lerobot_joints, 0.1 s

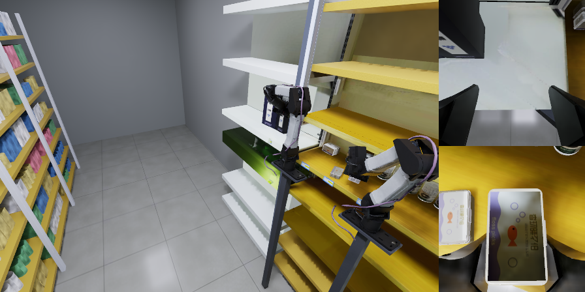R joints 60 70 18 17 35 21, 221 -20 66, 84 30 -46, 34 -94 1, 52. L joints 76 89 80 -64 55 66, 190 504 220, 83 -2 -55, 0 -100 4, 87. Camera -804 -465 719, 39 78 -49, 89 -45 0
{"right_j1.pos": 60.4, "right_j2.pos": 70.2, "right_j3.pos": 18.5, "right_j4.pos": 17.4, "right_j5.pos": 35.5, "right_j6.pos": 21.4, "right_grip.pos": 60, "left_j1.pos": 76.1, "left_j2.pos": 88.6, "left_j3.pos": 80.3, "left_j4.pos": -63.8, "left_j5.pos": 54.6, "left_j6.pos": 65.8, "left_grip.pos": 100}

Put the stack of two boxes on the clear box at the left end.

{"right_j1.pos": 60.9, "right_j2.pos": 71.8, "right_j3.pos": 20.1, "right_j4.pos": 17.6, "right_j5.pos": 33.3, "right_j6.pos": 19.9, "right_grip.pos": 44, "left_j1.pos": 76.1, "left_j2.pos": 88.6, "left_j3.pos": 80.3, "left_j4.pos": -63.8, "left_j5.pos": 54.6, "left_j6.pos": 65.8, "left_grip.pos": 100}
